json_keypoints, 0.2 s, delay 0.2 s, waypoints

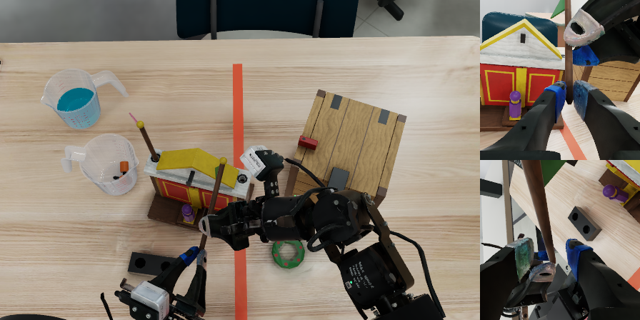R 225 42 176, 12 83 -54, 40 -54 -74, 28. L 190 59 153, 91 -42 5, -42 -89 18, 7. Camera 1 2 865, 43 0 -90, 0 -100 0
{"right": {"points": [210.7, -58.4, 240.5, 215.5, 54.6, 193.8, 234.7, 28.9, 158.2]}, "left": {"points": [81.2, 108.6, 147.4, 184.5, 46.5, 155.4, 195.8, 70.6, 150.6]}}

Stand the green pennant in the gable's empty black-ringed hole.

{"right": {"points": [211.2, -57.6, 241.3, 222.3, 48.0, 184.5, 230.5, 37.3, 169.7]}, "left": {"points": [80.5, 107.8, 148.1, 185.7, 49.7, 155.1, 194.0, 67.5, 151.5]}}
